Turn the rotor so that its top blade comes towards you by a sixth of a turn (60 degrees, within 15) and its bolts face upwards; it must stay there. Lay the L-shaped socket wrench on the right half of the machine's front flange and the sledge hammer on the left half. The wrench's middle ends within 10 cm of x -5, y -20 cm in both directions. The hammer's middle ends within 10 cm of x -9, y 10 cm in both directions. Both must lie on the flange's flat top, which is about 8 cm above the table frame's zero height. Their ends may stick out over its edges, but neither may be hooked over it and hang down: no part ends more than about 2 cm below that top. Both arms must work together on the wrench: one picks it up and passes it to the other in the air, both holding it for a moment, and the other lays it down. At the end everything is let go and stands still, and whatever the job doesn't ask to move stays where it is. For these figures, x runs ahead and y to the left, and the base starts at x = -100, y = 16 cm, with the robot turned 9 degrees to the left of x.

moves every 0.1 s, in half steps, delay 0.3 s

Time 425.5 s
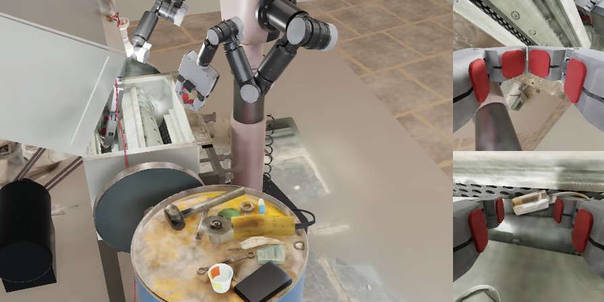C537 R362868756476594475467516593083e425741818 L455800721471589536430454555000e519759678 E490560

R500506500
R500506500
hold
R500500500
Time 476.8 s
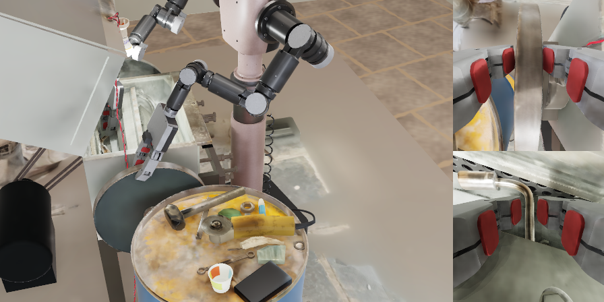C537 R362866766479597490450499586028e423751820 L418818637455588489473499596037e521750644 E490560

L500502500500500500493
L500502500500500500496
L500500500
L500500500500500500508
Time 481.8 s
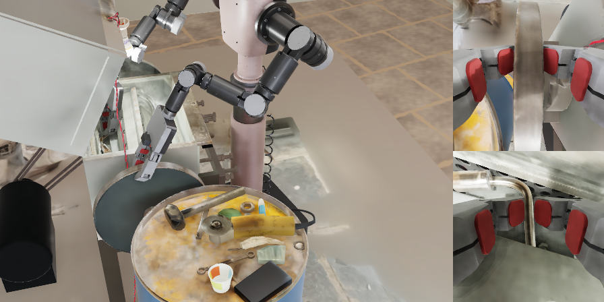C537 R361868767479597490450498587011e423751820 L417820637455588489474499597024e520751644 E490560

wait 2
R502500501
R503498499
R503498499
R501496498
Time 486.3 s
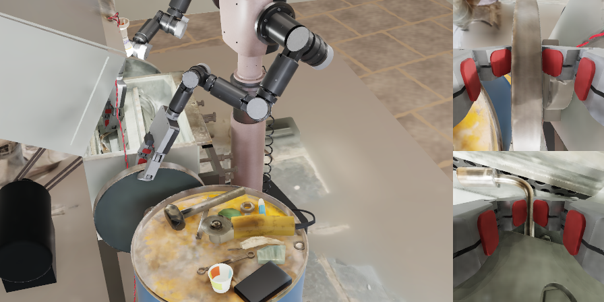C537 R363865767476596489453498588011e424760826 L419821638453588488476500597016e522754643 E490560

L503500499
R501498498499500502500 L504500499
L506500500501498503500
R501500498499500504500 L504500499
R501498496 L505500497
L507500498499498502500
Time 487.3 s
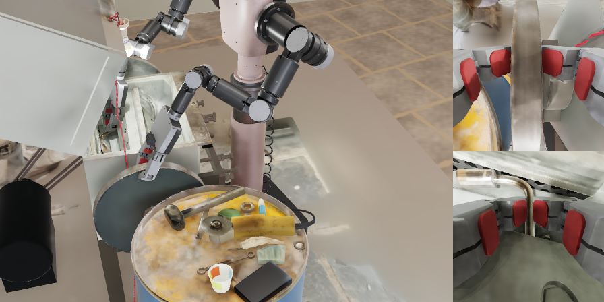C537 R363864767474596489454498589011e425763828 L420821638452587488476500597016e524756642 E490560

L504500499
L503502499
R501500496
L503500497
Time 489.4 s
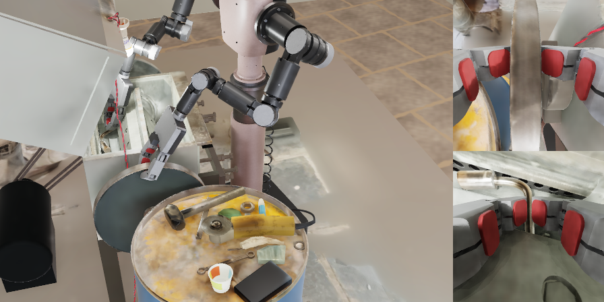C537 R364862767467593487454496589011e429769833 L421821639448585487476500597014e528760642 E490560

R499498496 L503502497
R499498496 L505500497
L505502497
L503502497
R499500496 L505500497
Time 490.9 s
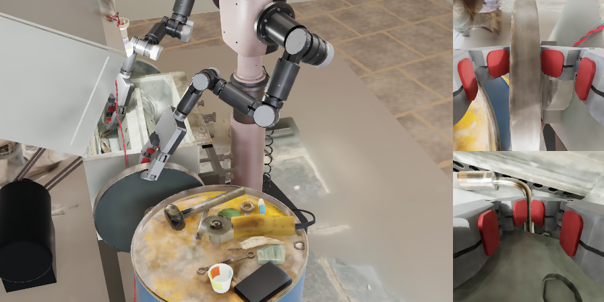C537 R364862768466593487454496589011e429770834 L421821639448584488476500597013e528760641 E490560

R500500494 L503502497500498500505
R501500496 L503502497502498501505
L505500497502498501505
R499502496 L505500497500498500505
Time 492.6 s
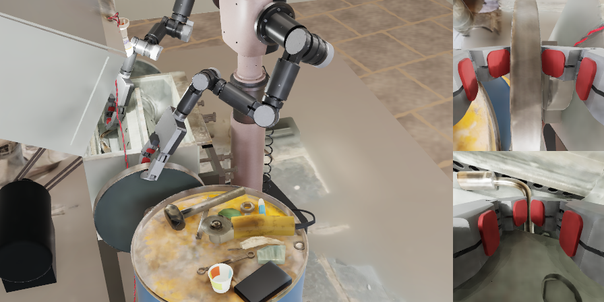C537 R364862768466593487454496589011e429770834 L421821639448584487476500597013e528760641 E490560

R499500496 L503500497502498501505
R499500496 L505502497502498501505
R502502494 L505502497500498500505
R499500496 L505500497500498500505
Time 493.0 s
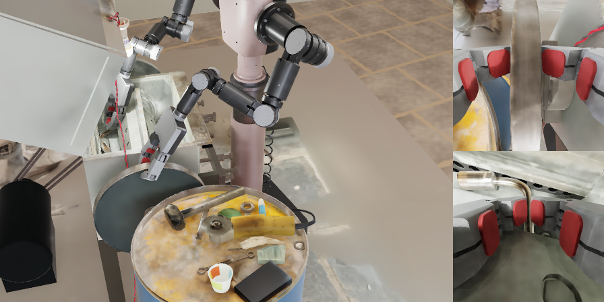C537 R364862768466593487454496589011e429770834 L421821639448585487476500597013e528760642 E490560

R499500496 L505500497500498500506
R502502494 L503502497500498500505
R499500496 L503502497502498501505
R499500496 L505500497502498501505
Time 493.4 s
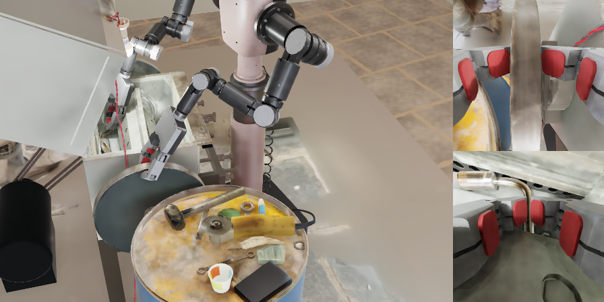C537 R364862768466593487454496589011e429770834 L421821639448584487476500597013e528760641 E490560

R500500494 L505500497500498500505
R500500494 L505502497500498500505
R501502496 L505500497502498501505
R501502496 L505500497502498501505
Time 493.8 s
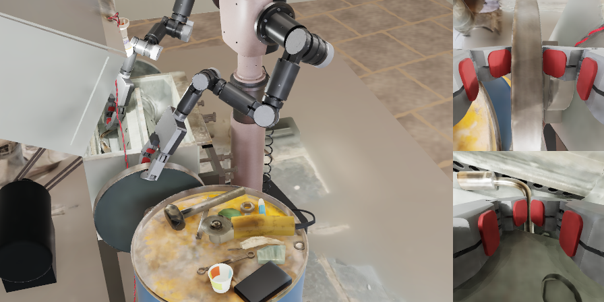C537 R364862768466593487454496589011e429770834 L421821638448584487476500597012e528760641 E490560

R499500496 L505502497500498500505
R499500496 L503502497500498500505
R502502494 L503500497502498501505
R501502496 L505500497502498501505
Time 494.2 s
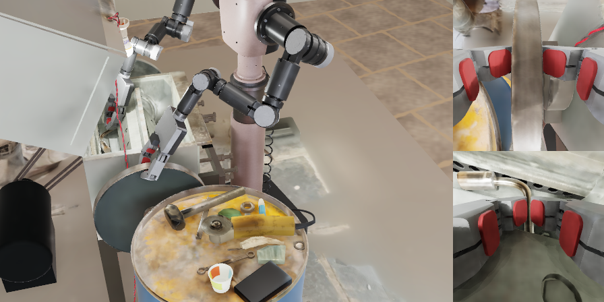C537 R364862768466593487454496589011e429770834 L421821638448584487476500597013e529760641 E490560

R499500496 L505502497500498500505
R500500494 L505502497500498500505
R500500494 L505500497500498500505
R499500496 L505500497500498500505
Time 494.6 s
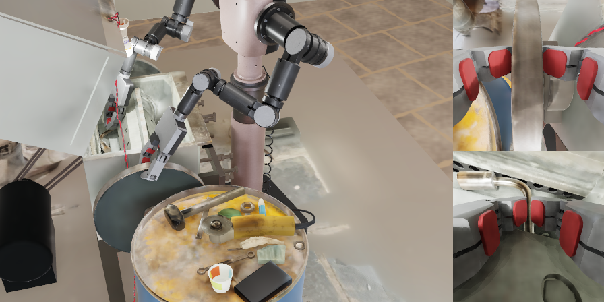C537 R364862768466593487454496589011e429770834 L421821638448584487476500597012e529760641 E490560

R499500496 L503500499502498501505
R499500496 L503500497502498501505
R499500496 L505502497500498500506
R500502494 L505502497500498500506
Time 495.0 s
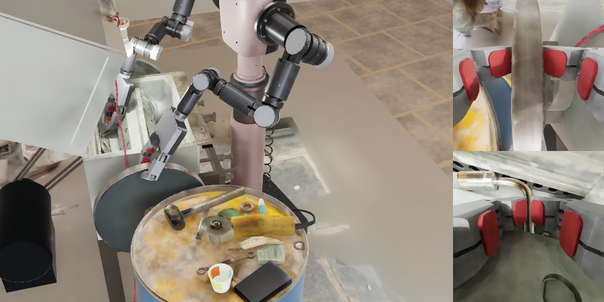C537 R364862768466593487454496589011e429770834 L421821638448584487476500597013e529760641 E490560

R501502496 L505500497503498499505
L505500497
R499500496 L505502497
R499500496 L503502499
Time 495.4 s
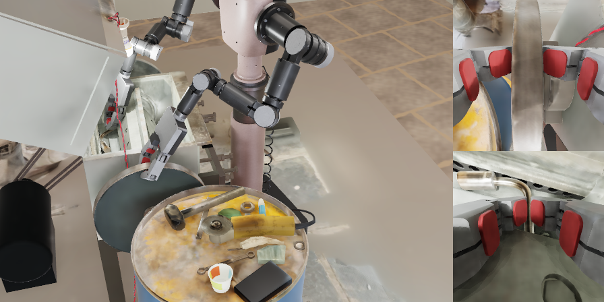C537 R364862768466593487454496589011e429770834 L421821638448584487476500597012e529760641 E490560

R500498494500498500518 L503500499
R502496494500498500518 L505500497
R501494496500500500505 L505500497
R501494496 L504502499
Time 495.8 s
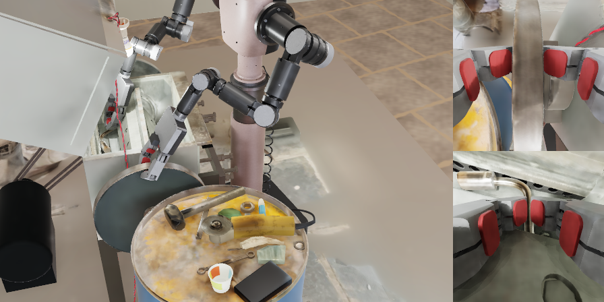C537 R364862768466593487454496589011e429770834 L421821638448585487476500597013e528760641 E490560

R502494494 L503502499
R502494494 L503500497500498500505
R499498496 L505500497500498500505
R499500496 L504502499
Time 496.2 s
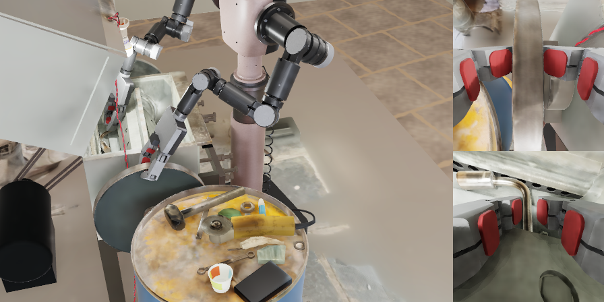C537 R364861768466593487455495589028e429770834 L421821638448585487475500597013e528760641 E490560

L503502499500498500505
L503500497500498500505
R499500496 L505500497502498501505
L504502499502500501505
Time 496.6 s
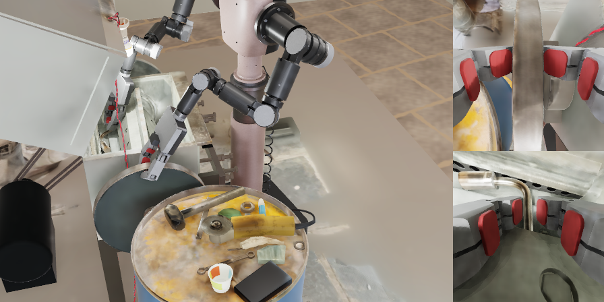C537 R364860768466593487455496589027e429770834 L421821638448585487475500597013e528760641 E490560

L503502499500500500505
L503500497500498500505
L505500497500498500505
L504502499500498500505
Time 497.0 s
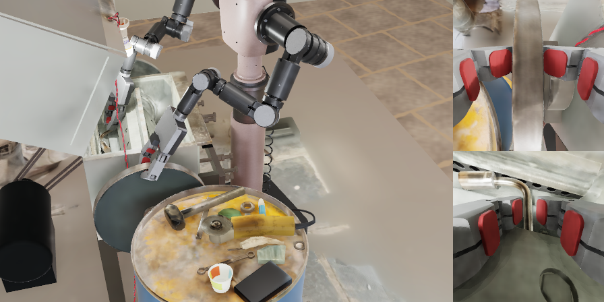C537 R364860768466593487455495589027e429770834 L421821638448584487475500597013e529760641 E490560

L503502499502498501505
R501500496 L503500499502498501505
R501500496 L505500497500500500505
R499500496 L505502497500498500505
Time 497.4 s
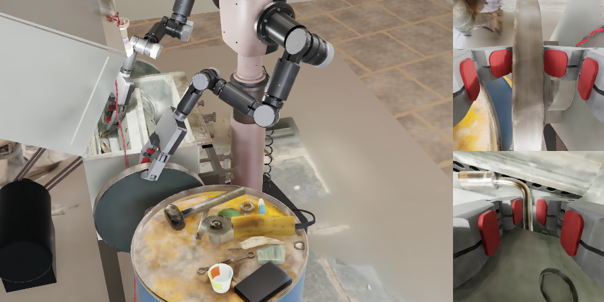C537 R364860768466593487455495589027e429770834 L421821638448584487475500597012e528760641 E490560

R499502496 L504502499500498500506
R501502496 L503500499502498501506
L503500497502498501505
R499500496 L505502497
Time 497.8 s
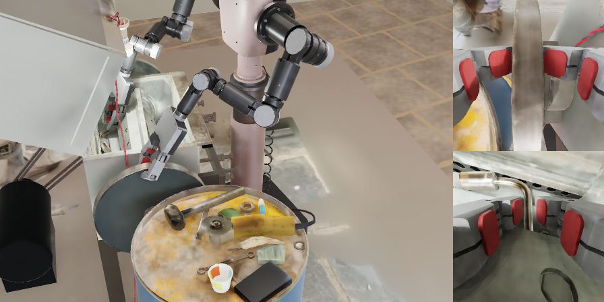C537 R364860768466593487455496589027e429770834 L421821638448584487475500597012e529760641 E490560

R499500496 L504502499
R501500496
R499500496 L503500497
R499500496 L503500497
R501502496 L505502497
R499502496 L504502499
R499500496
R501498496 L505500497
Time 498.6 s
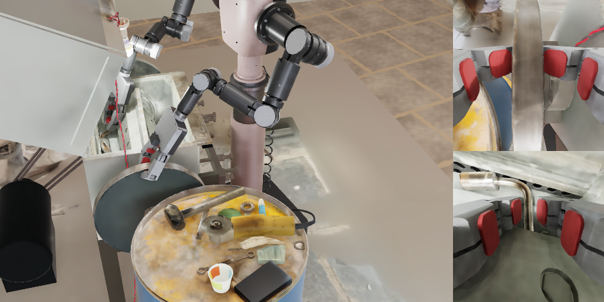C537 R364860768466593487454496589029e429770834 L421821638448584487475500597013e529760641 E490560

R501498496499498502500 L507500498
R499500496499498504500 L508502501499498502500
R501500496 L508502501499500502505
R502498494501500503500 L508502501
R499498496 L509502499501498503500
R502498494499498504500 L509502499
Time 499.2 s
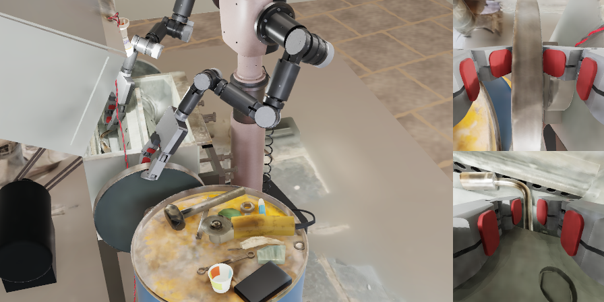C537 R365860768465593486454496589029e430771835 L422820639447584487475500597014e529761641 E490560

R502498494 L511504499
R503500497499500502500 L509502499
R501498496499500504500 L508502501499498502500
R502500494 L509502499
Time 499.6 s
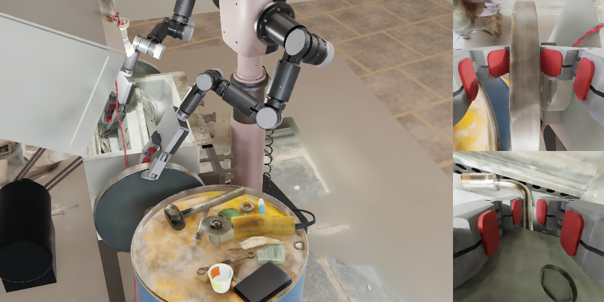C537 R365859768463592487454495589028e430771835 L422820639445583487476500597015e531762641 E490560

R502502494 L509502499
R500500494 L507502498
R501500492 L508502496
R501500492 L508502496
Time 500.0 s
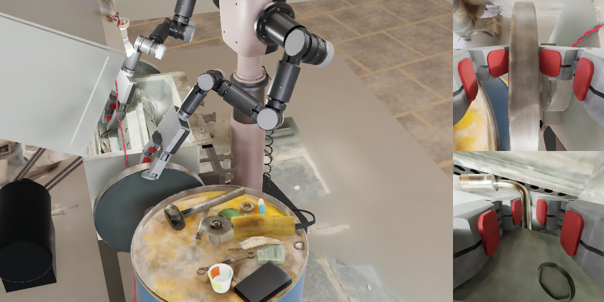C537 R365859769461591486455494589028e432773837 L422820640444582486476500597015e531763641 E490560

R500500494 L505502497
R500500494 L505502497
R501500492 L508502496
R501502492 L508502496
R500502494 L508502496
R500500494 L508502496
R500500494 L508502496
R500500494 L508502496
R500502494 L505502497
R500502494 L505502497
R500500494 L508502496
R501500492 L508502496
R501500492 L508502496
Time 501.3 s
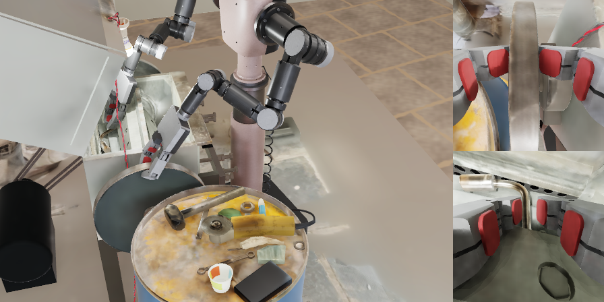C537 R365859769461591486455494589028e432773837 L422820639445582486476500597015e531763641 E490560

R500500494 L507502498
R500500494 L507502498
R500500494 L508502496
R500502494 L506502496
R500502494 L508502496
R500500494 L507502498
R501500492 L507502498
R499504491501498498500 L503502497
R496504492501498496500 L500502494501498498500
R496504494502498494500 L500502494501498496500
R494504492 L497500495503498497505
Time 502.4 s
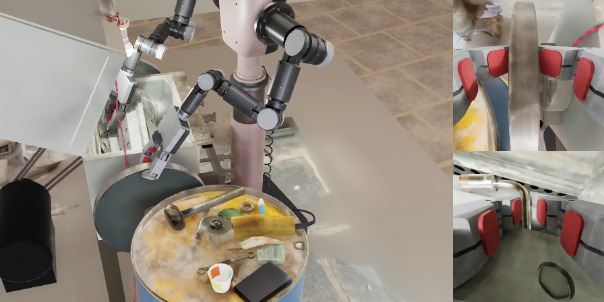C537 R365859769461591486455494589028e432773837 L422820640444582486476500597015e531763641 E490560

R494504492501500496500 L497500495
R496506492502500494500 L495502496501498496500
R496504494500500494500 L495502496
R495502496 L494500498
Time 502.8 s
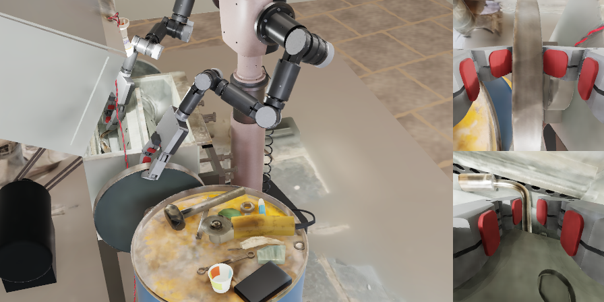C537 R364860768464592487454495589028e429771835 L422820638447584487475500597012e530761641 E490560

R497502497 L496500499501500498500
R498504499501500496500 L496502499
R498504499 L494502498501500498500
R494500498501500498500
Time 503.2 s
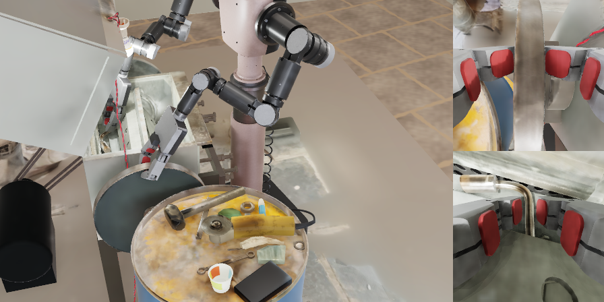C537 R363861767468594487453496588028e427767832 L422821638449585487474499597011e528759642 E490560

R496502499 L496500499
R496502499501500496500 L496500499501500498500
R498504499 L496502501
L496502501501500498500
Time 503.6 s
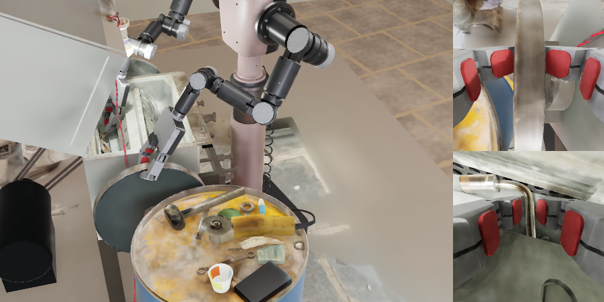C537 R362862766470595488453496588028e426765830 L421821637450585487474499597011e527758642 E490560

R498502499501500498500 L496502499
L496500499501500498500
R498502499501500496500 L496502501
L496502501
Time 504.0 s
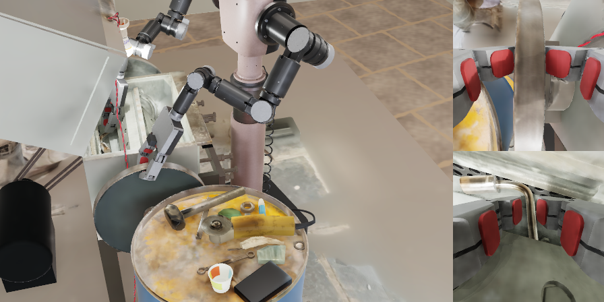C537 R362862766472595489453496588028e425763828 L420821637451586488474499597011e526756643 E490560

R496500499 L496502499499500497500
R498504499501500498500 L496502499
R497504501499500496500 L494500500501500498500
L496502501
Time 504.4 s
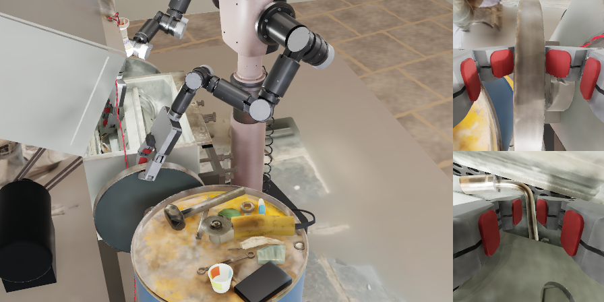C537 R362862766474596489453497588028e424760826 L419821637452587488474499596011e524755643 E490560

hold
hold
hold
hold
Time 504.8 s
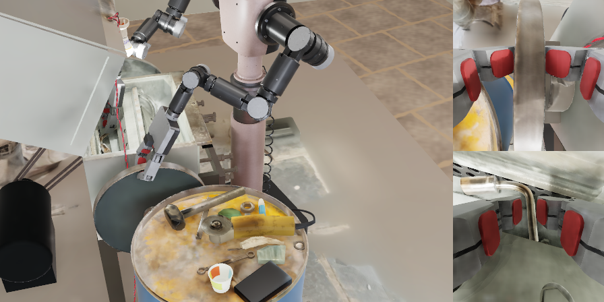C537 R361863766475596489453498588028e423759825 L419821637453587488474499596011e523754643 E490560

R499502502 L498500499
L496500501501502498500
R499502502 L496502501
R499504502 L496502499
R499504502 L496502499501500498500
R499504504 L496500501
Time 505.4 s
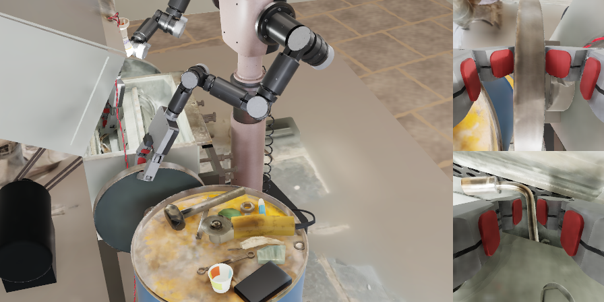C537 R361863766475596489453498588028e423759825 L418821637454588488474499597011e522753644 E490560

R499504502 L496500501
R499504502 L494502498501500498500
L496502499
R499504502 L496500501
